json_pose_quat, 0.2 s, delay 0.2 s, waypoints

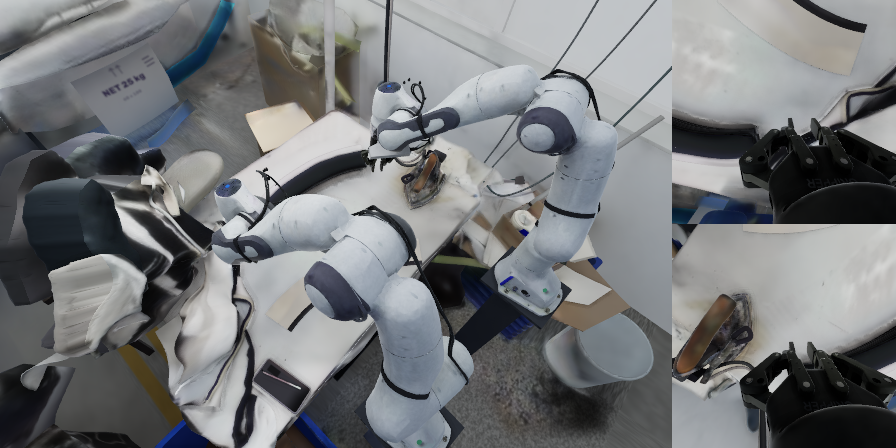R 595 -206 150, -1 2 -100, 57 82 1, 27. L 612 334 115, -2 -2 -100, -40 92 -1, 35. Camera 17 525 1139, 42 -38 -83, -67 -74 0
{"right": {"position": [0.595, -0.206, 0.150], "rotation": [0.006, -0.299, -0.954, -0.006], "gripper": 0.027}, "left": {"position": [0.612, 0.334, 0.115], "rotation": [0.014, 0.205, -0.979, 0.010], "gripper": 0.035}}

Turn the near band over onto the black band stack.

{"right": {"position": [0.550, -0.193, 0.154], "rotation": [0.002, -0.312, -0.950, 0.000]}, "left": {"position": [0.580, 0.357, 0.117], "rotation": [0.008, 0.222, -0.975, 0.001]}}
